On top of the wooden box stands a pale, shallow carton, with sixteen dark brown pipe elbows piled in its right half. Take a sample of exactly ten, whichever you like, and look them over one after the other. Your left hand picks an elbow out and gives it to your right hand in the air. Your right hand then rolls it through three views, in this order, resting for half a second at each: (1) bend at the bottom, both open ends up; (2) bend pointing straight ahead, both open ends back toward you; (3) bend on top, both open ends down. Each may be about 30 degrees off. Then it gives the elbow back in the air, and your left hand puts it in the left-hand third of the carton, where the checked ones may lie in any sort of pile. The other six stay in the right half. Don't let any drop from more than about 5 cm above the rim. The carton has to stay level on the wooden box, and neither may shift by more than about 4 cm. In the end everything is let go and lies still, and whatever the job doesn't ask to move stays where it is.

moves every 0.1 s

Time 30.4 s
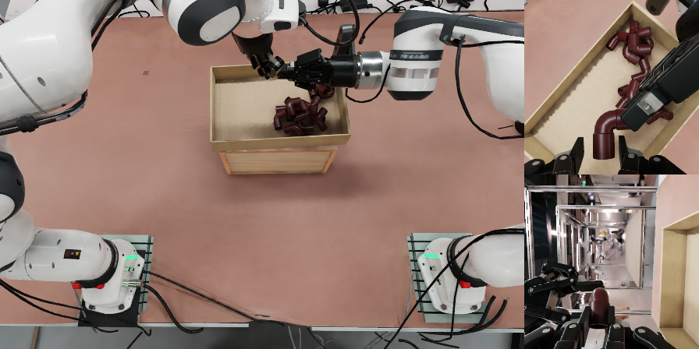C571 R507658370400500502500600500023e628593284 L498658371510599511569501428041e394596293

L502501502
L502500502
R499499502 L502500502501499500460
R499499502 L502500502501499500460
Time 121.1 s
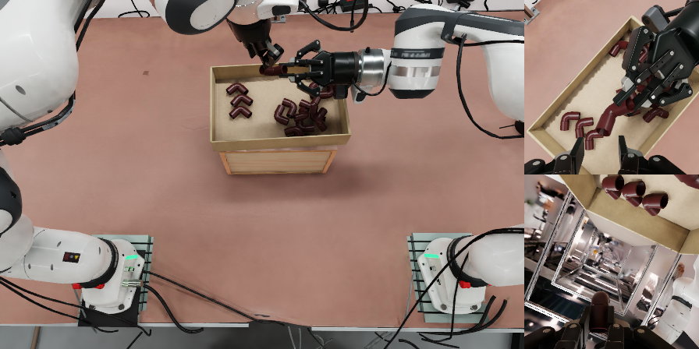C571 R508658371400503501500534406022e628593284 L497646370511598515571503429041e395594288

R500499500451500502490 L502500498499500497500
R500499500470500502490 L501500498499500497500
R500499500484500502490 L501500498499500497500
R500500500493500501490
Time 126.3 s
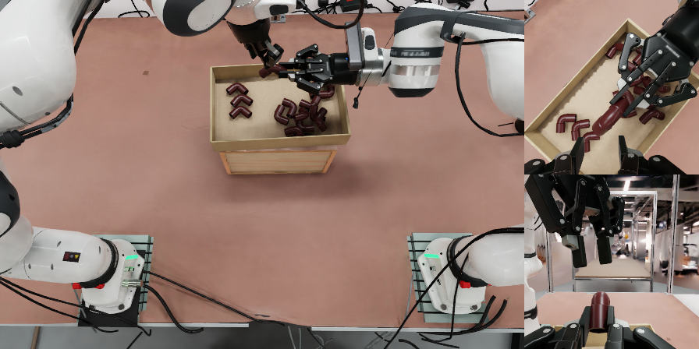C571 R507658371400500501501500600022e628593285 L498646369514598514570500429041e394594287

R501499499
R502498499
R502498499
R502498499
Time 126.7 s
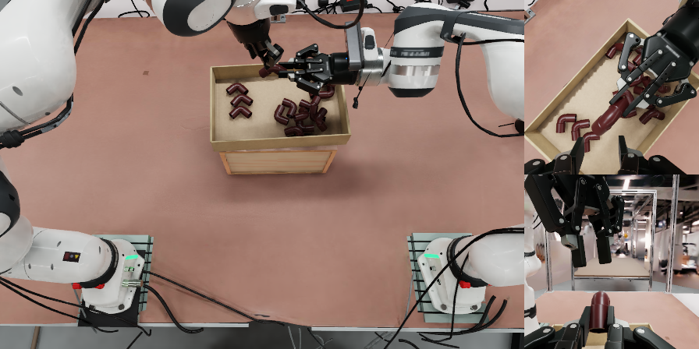C571 R507658371400501501501500600022e628593285 L498646369514598514570500429041e394594287

R502499499
R501500498
R501501498
R501501498
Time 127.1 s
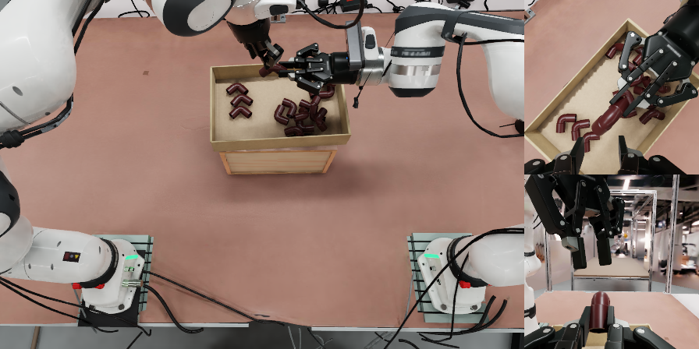C571 R507658371400501501501499600022e628593284 L498646370514598514570500429041e394594287

R501501499
hold
hold
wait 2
R500499500489500501490
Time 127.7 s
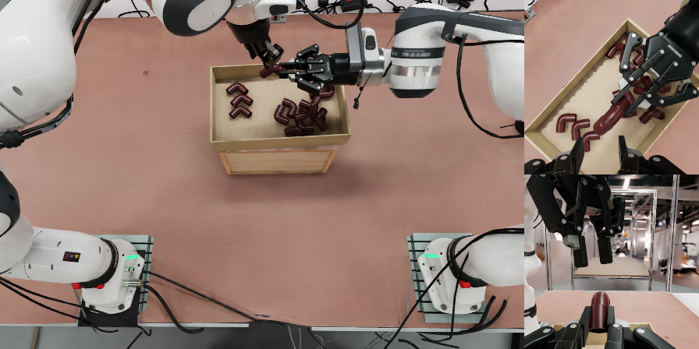C571 R508658371400501501501501600022e628593284 L498646369514598514570500429041e394594287

R500499500477500501490
R500499500457500501490 L500501500
R500499500443501501490 L500503500
R500499501433501501490 L501509501
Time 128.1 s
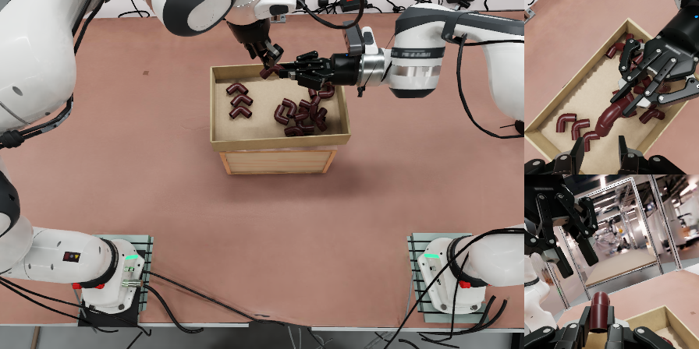C571 R508658371400502502502544590022e628593284 L498646369514598514570500429041e394594287

R500499501429501501490 L501514501
R500499501427501501490 L502520502501499500500
R500499501427501501490 L503523503
R500499501438500502490 L503521503
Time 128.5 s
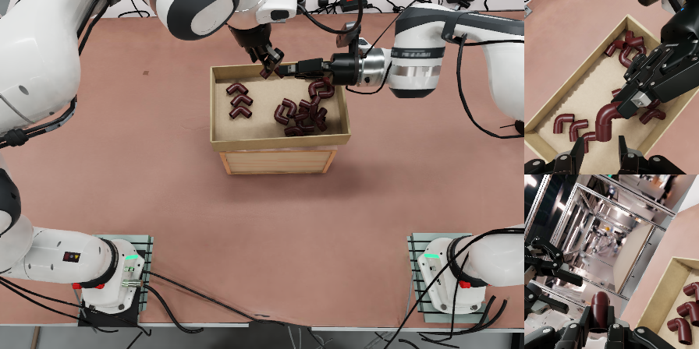C571 R508658371400502502503593536022e628593284 L498650369514598512570499429041e394594287

R500499502449500502490 L502517503503498500500
R500500502468500502490 L501511503503498500500
R500500502483500502490 L500507503503498500500
R500500502492500502490 L499505503503498501500
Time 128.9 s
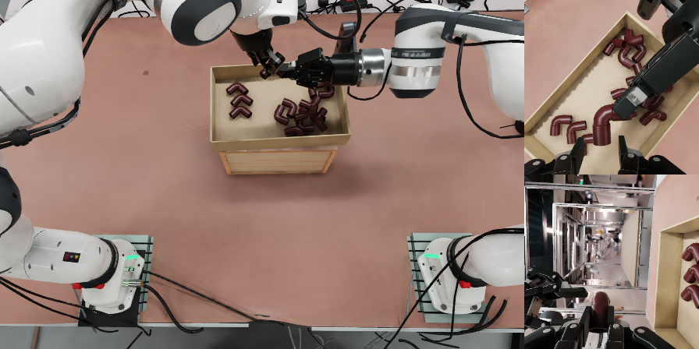C571 R508658371400503502503600503022e628593284 L499653369514598512570499428041e395594287

R500499502496500502490 L499504503503498501500
R500499502 L499504503503498501500
R500498502 L499504503503497500500
R500498502 L500507503502497500500
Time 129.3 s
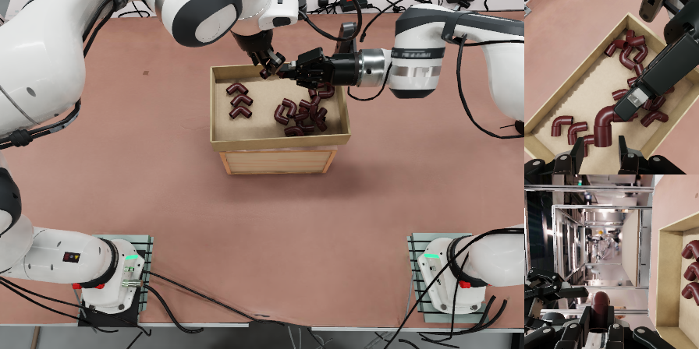C571 R508658371400502502502600500022e628593284 L499653370514598514571500429041e395594287

R500499502 L499509502
L499514502
R498501501 L501518503
R498502501 L501517503
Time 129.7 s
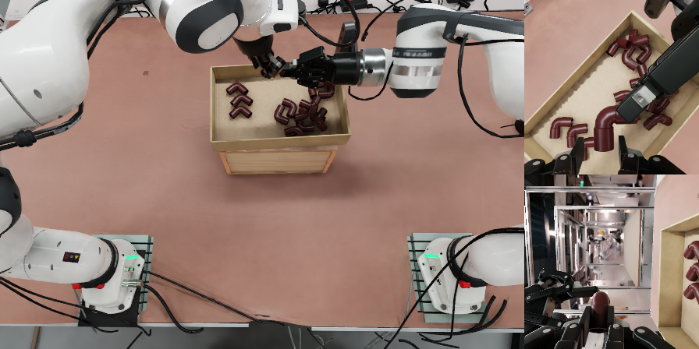C571 R508657371400501502501600500022e628593284 L499657370513598515571501430041e395594288

R497502500 L501515503
R498502501 L501509502
R498501502 L501504502
R499501502 L501501501
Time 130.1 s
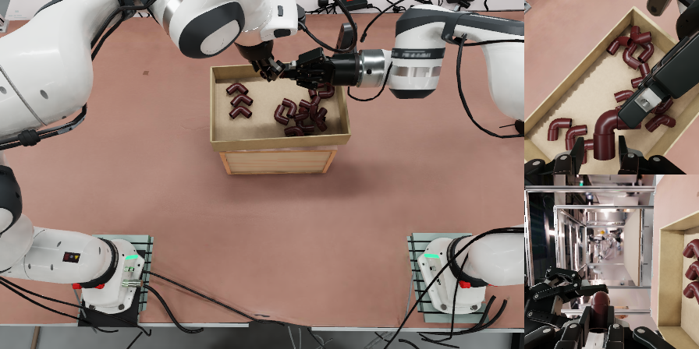C571 R508658371400501501501600499022e628593284 L499660371513598514571501430041e395594288

R499500502
R499499502 L501500501501500500460
R499499502 L501500501501500500460
R499499501 L501500501500500500460
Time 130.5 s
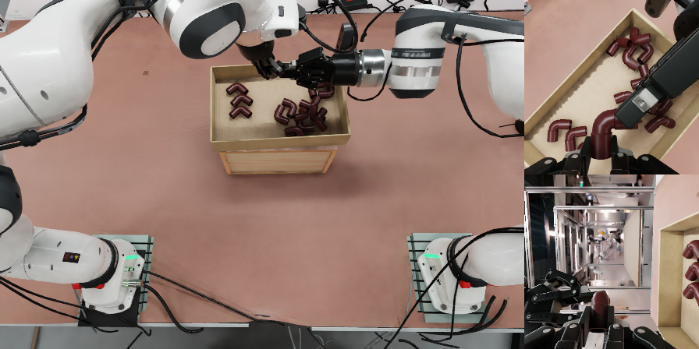C571 R508658371400501502501600499022e628593285 L500660371513598515571501430024e395594288

L499501501500500500476
L499501501499500500478
L499501501499500500478
L499501500499500500478
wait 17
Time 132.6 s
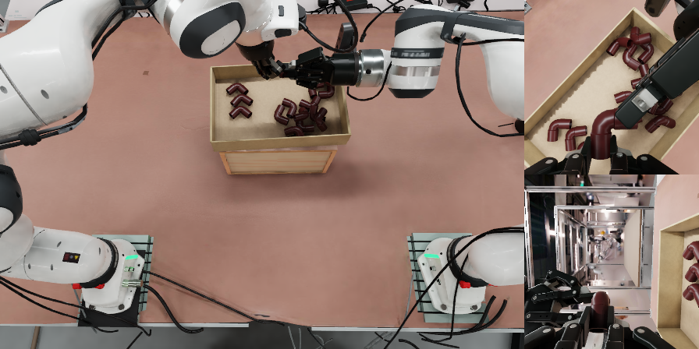C571 R508658371400501502501600500022e628593285 L499660371513598515572501430023e395594288

R500499500500500500519
R500498500500500500519
R500498500500500500519
R501500500500500500512
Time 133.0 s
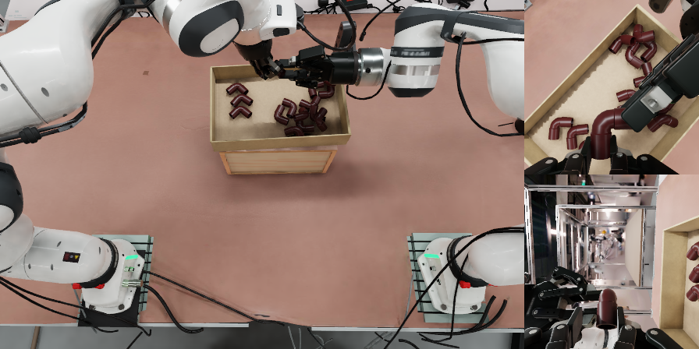C571 R507657371400500501500600501041e628593285 L498661372512598514572501431023e395595289

R502503500 L505497498
R502504499 L505496497
R502504499 L505496497
R502503499 L505496498
R502503499 L503497499
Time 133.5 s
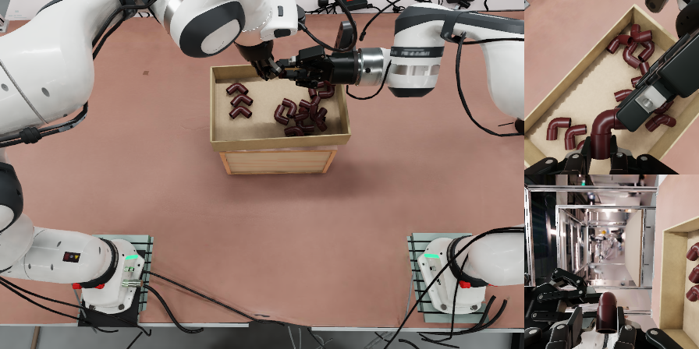C571 R507657371400500501500600501041e628593285 L499661371513598513571500430023e395595289

R502503499 L502497501
R502503499 L500497502
R503502500 L499498501
R504501500 L499498501
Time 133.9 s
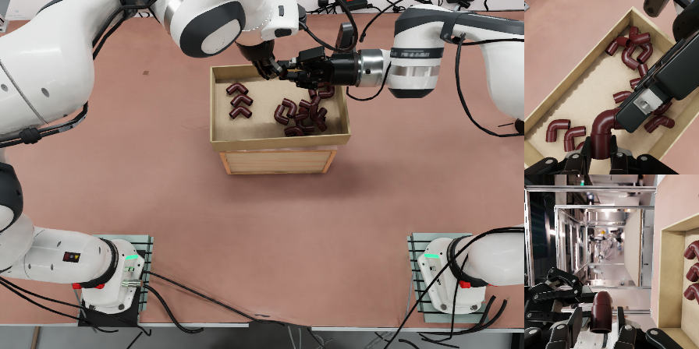C571 R507658371400501501501600500041e628593285 L500660371513598514571500430023e395595289

R516500501
R527499500
R546498500 L495503499502500500490
R561497498 L492506498
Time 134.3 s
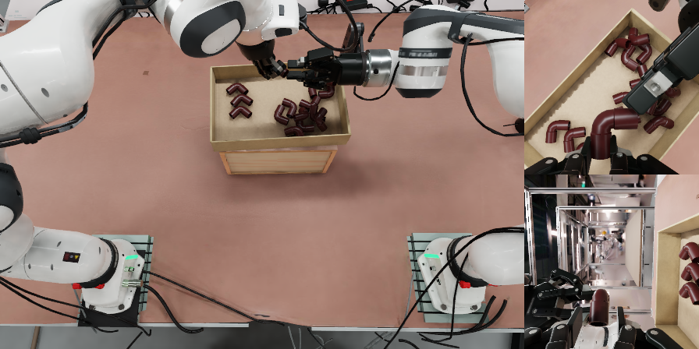C571 R514659372400500501500600500041e629593284 L500660371514598514571500430023e395594288

R577496497 L477522490504499501490
R587496495 L461537482506498501490
R593496494 L445555473508497501490
R595496493 L430567468509496502490
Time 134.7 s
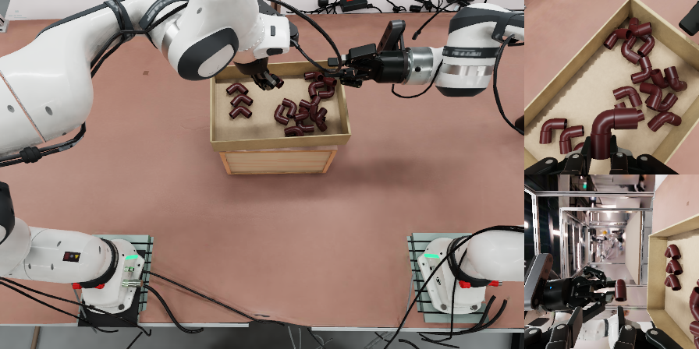C571 R536658372400500501500600500041e634591278 L497668369516597516570501429023e393593282

R589497493 L427573469510496502490
R582497494 L430574472510495502490
R558498494 L447555480508496502490
R537498495 L464537486505497501490
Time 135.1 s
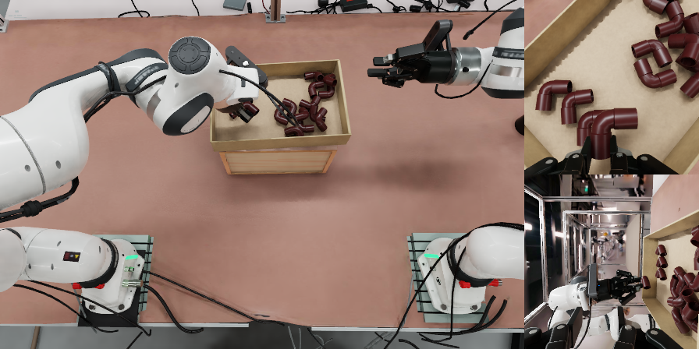C571 R564658372400499503499600500041e639590272 L480691361514596525571508431023e391590265

R516499495 L480516492503498501490
R504500495 L489505496
R501499496 L492500497
R501499496 L493500497
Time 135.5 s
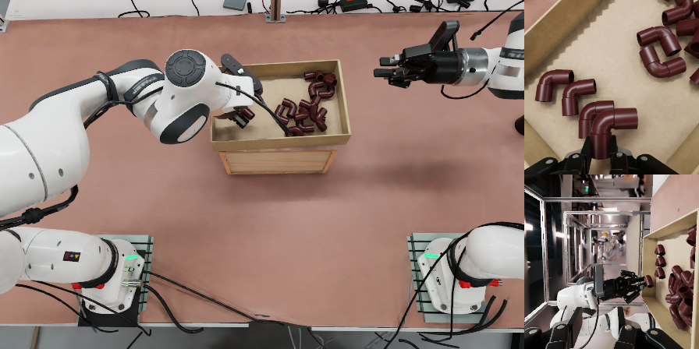C571 R567658371400499502499600500041e639590272 L478693361514595527572509431023e391590263

R501499497 L493500497
R501499497 L493500497
R501499498 L493503497
R501499499 L493506497
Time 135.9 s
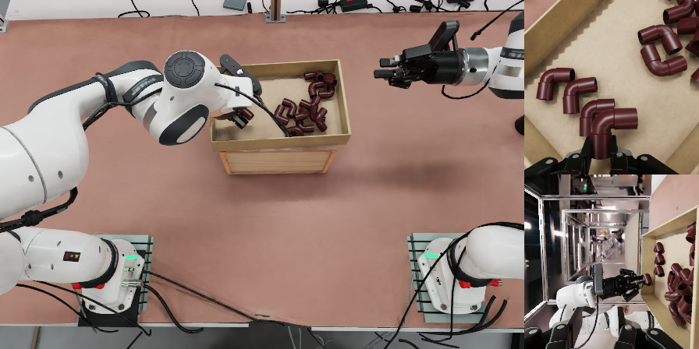C571 R567657370400500501500600500041e639590271 L477693360514595527572509431023e391590262

R501499500 L495514498
L497522499
L499522499
L501520500
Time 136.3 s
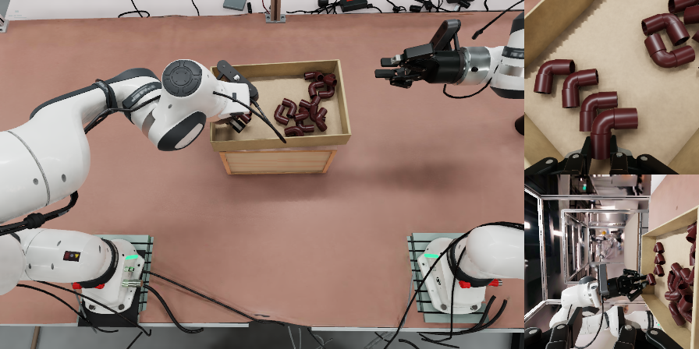C571 R567657370400500501500600500041e639590271 L475697359513595528572510431023e391590261

L503515501
L505510502
L506508502499499500514
L506507502499499500513
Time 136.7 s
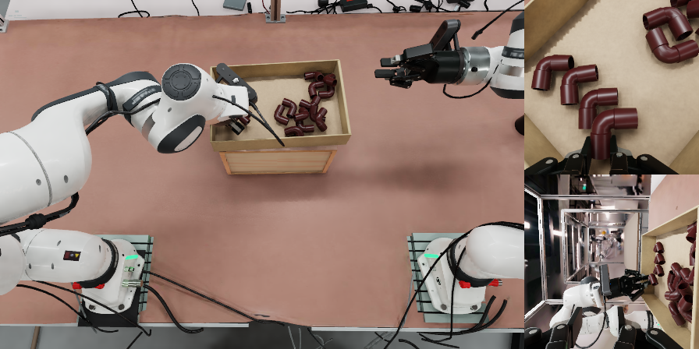C571 R567657370400500501500600500041e639590271 L474699359513595528572510431023e391590261

L506507502499499500513
L506507502499499500508
L506507503
L506505503
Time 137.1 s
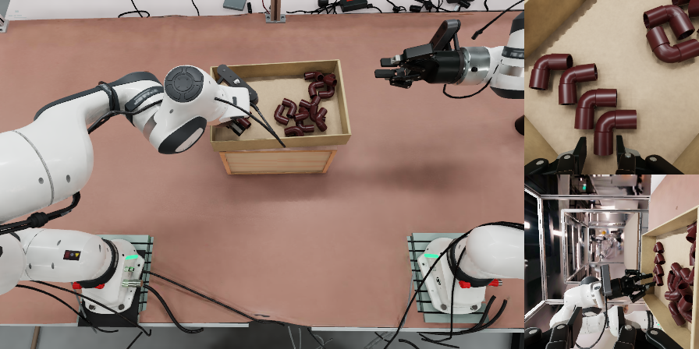C571 R567657370400500501500600500041e639590271 L475700359513595528573511432036e391590262

L505503503
L504500502
L503498502
L502497501
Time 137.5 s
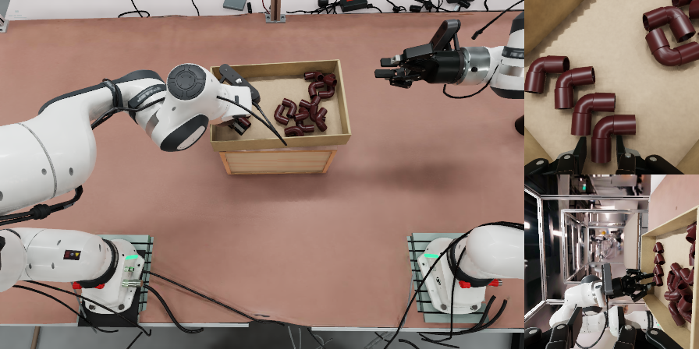C571 R567657370400501501501600500041e639590271 L476701360514595527573509432036e391590265

L500498500
L499498499
L498497498
R499501500497500500500 L502485500498498500500
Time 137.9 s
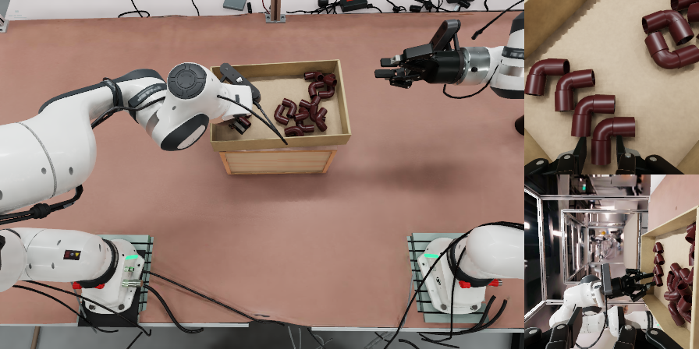C571 R567657370400501501501600500041e639590271 L477700360514595528573509432036e392590265

R499500500494500500500 L506472501496497500500
R499500500482500500500 L526461510488492499500
R499500500471500500500 L544455517481488498500
R499500500457500500500 L565466525475485497500
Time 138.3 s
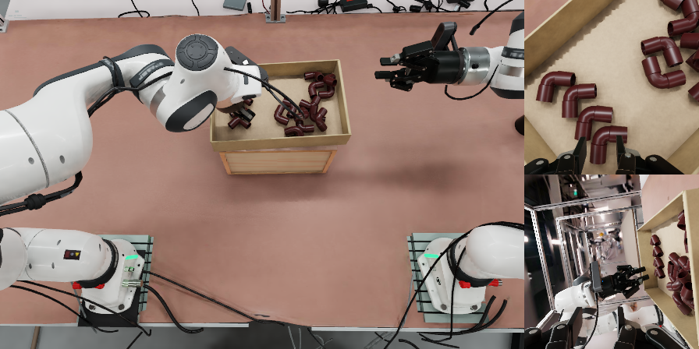C571 R567657370400501501501598479041e639590271 L482689362510597521578505438036e392592271

R499500500449500500500 L579483533471485496500
R499500500443500500500 L579501534470485496505
R499501500440500500500 L574513531469486497505
R499501500439501500500 L554517520476491498505
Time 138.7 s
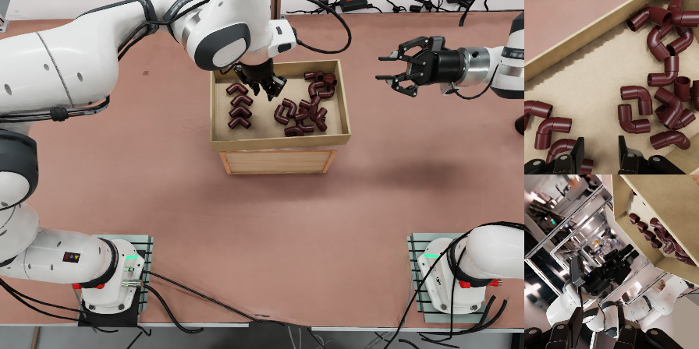C571 R567657370400501501500569427041e639590271 L500685372510599498588490453041e397600301

R499501500439501500500 L537513510485496499500
R499500500438501500500 L522505500492499500490
R499500500438501501500 L512496493497501501490
R499499499438501501500 L506491490500501501491
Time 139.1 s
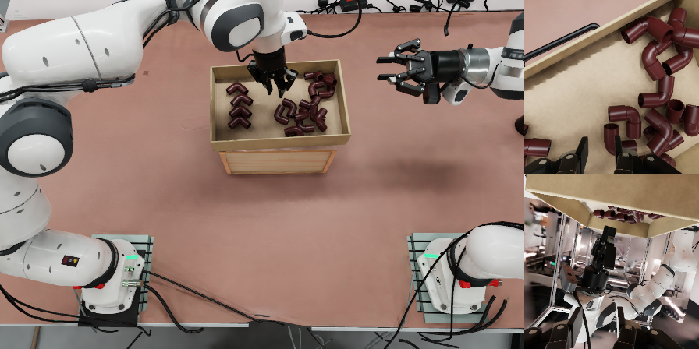C571 R567658370400501501499518402041e639590271 L507689375512598487589483458032e401610314

R499499499438501501500 L504492490
R499499499438501500500 L503495490
R499498500438501500500 L502496490
R499498499439501500500 L501496492
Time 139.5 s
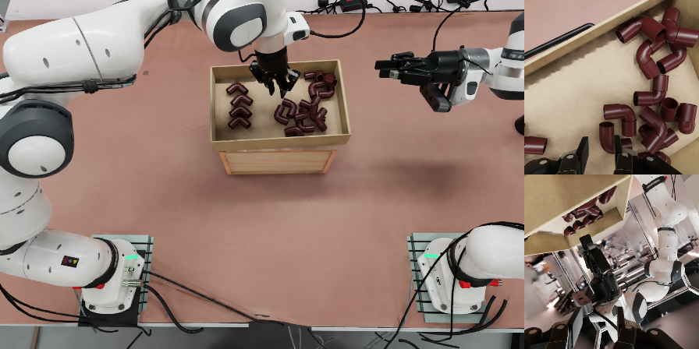C571 R567658370400501500499445416041e639590271 L508688374512598487589484457031e402610313

R499497499439501500500 L499497494
R499497499440501500500 L498497497
R499497498440501500500 L497499499
R499497498448501500500 L498501499
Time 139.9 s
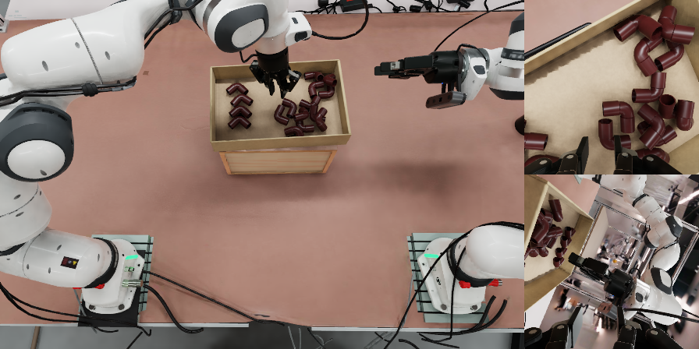C571 R567658371400501501499406466041e639590271 L508686373511599489589485456031e403609312

R499497498456501500500 L499502499
R499496498470501500500 L500503497
R499496498481501500500 L501502497
R499496498491500500500 L501502497
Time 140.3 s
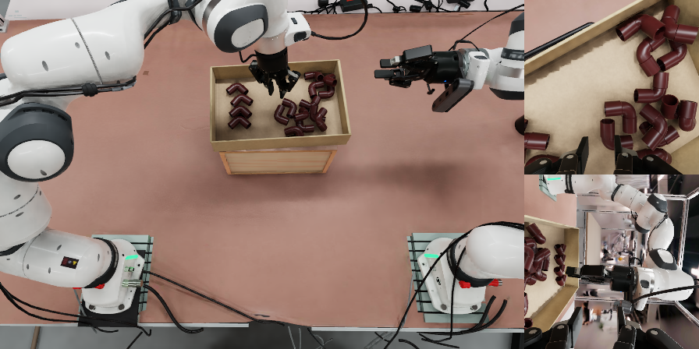C571 R567658371400500501500400496041e639590271 L507687373510599489589486457031e403609312

R499496498496500500500 L501501498
R499496498
R499496498
R499496498
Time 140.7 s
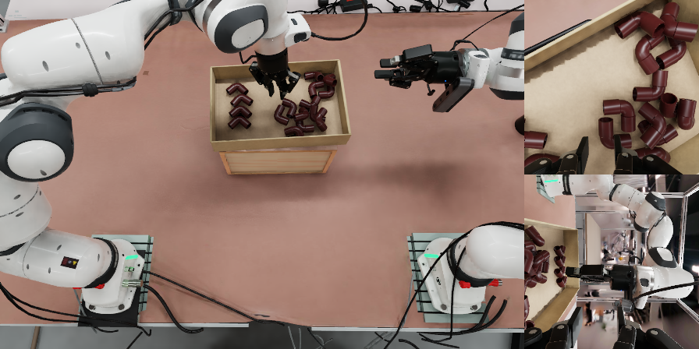C571 R567658371400500501500400500041e639590271 L508687372511599488589485457031e403609312

R499496498
R499496498
R499497498
R499498498
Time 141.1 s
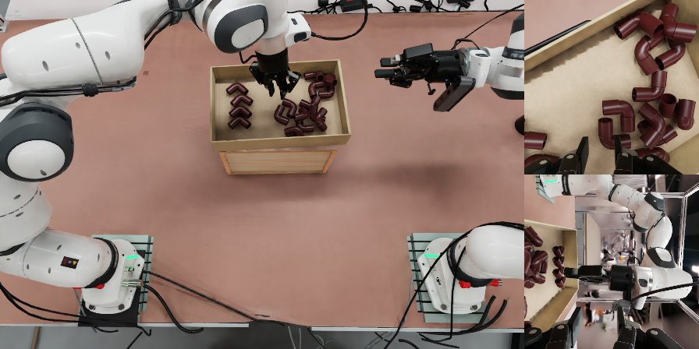C571 R567657370400500501500400500041e639590270 L508687373511599488589485457031e402609312

hold
hold
hold
hold
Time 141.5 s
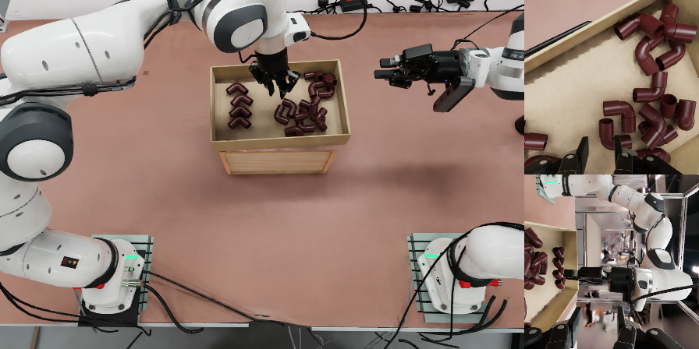C571 R567657370400501500499400500041e639590269 L508687373511599488589485457031e402609312

hold
hold
hold
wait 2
L501502499500501500510
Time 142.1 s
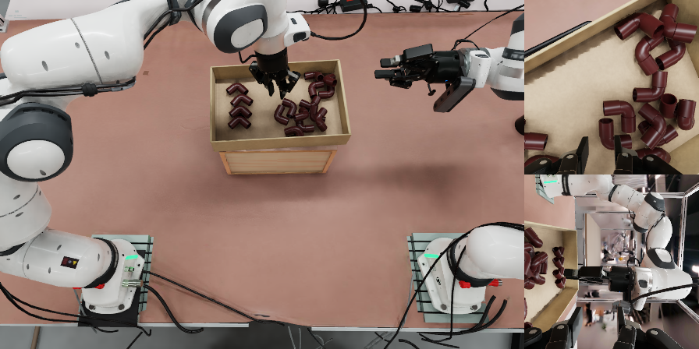C571 R567657370400501501499400500041e639590269 L508687373511599488589485456031e402609312

L501504499500501500510
L502513498500501500509
L504520497
L504527497500501501494
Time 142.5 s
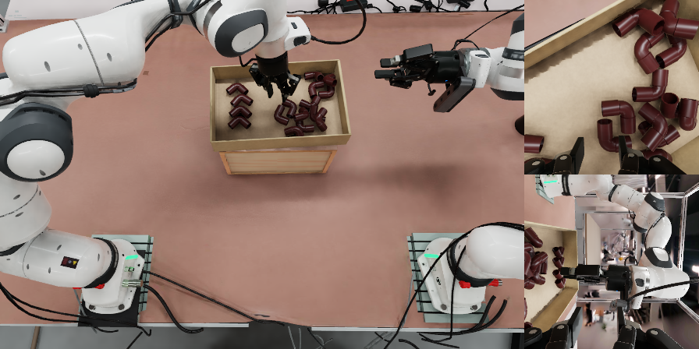C571 R567657370400501501499400500041e639590269 L508690372511599488588484456041e402609312

L504530498500501501494
L504526500500500501495
L505521502
L506514504
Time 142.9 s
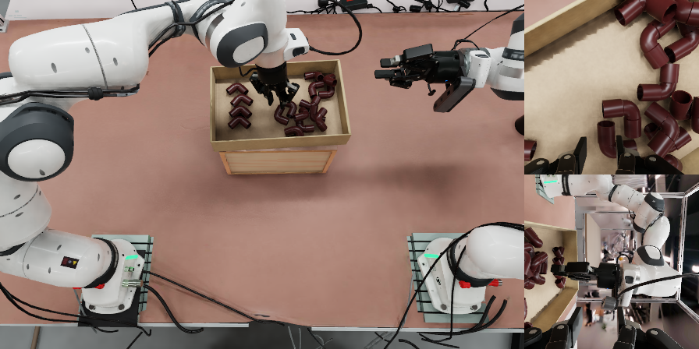C571 R567657370400501501499400500041e639590269 L507696370511599487588485455035e402609312

L507509504
L507507505
L507506505
L507506505
L507506505
L507508504
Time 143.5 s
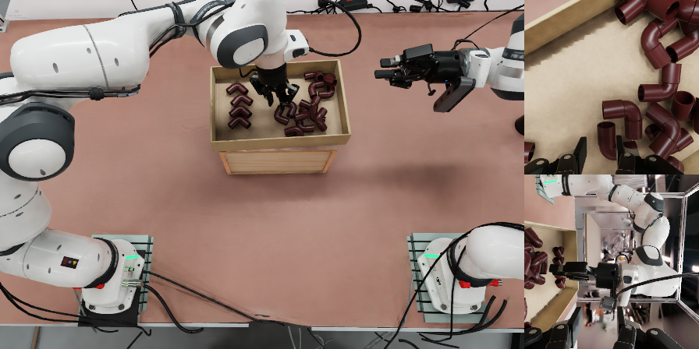C571 R567657370400501501499400500041e639590269 L508697370511599487588485455035e402609312

L507509504
L506513504
L505515504
L504514504
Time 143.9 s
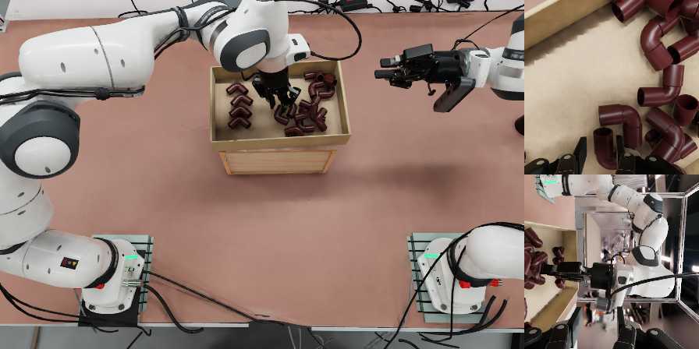C571 R567657370400501501499400500041e639590269 L509701370511598487588484455035e403610314

L503512503
L502508502
L501504502
L500501503
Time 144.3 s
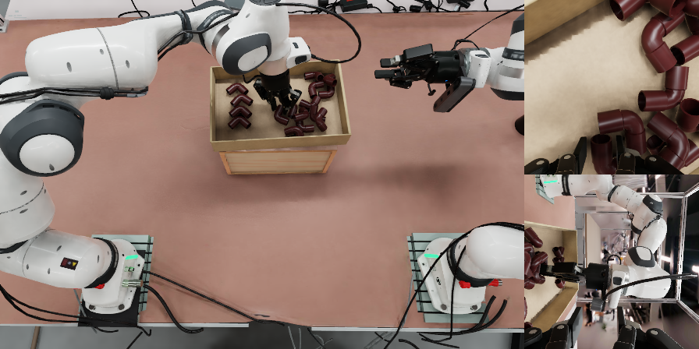C571 R567657370400501501499400500041e639590269 L510703370511598486588484455035e404611315

L499500503
L499500503
L500500502
L500500501501499501465
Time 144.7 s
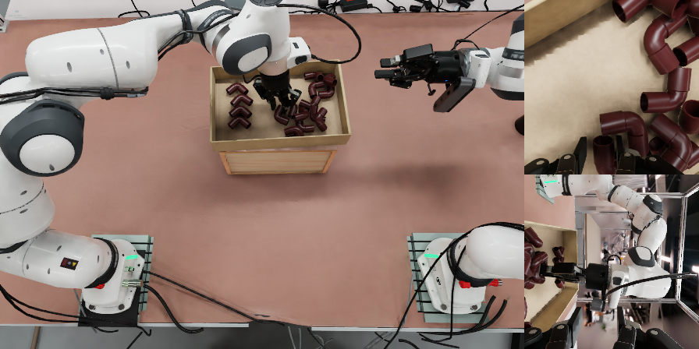C571 R567657370400501501499400500041e639590269 L509703371510599488588485455035e404611315

L501500500500499500465
L501500500500500500465
L500500501500500500477
L500500501500500500477
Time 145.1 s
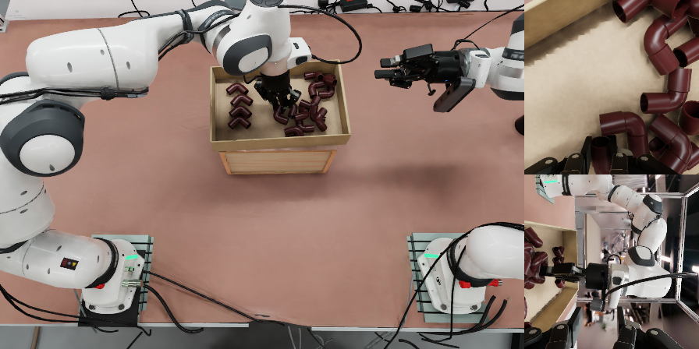C571 R567657370400501501499400500041e639590269 L510703371510599488588485455023e404611314

L500500500500500500477
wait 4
L500499500
L500498500
L500488501
L499477502
R498500501 L496459502500494501490
R497500501 L493444501500488502490
R481500501 L488433499501473503490
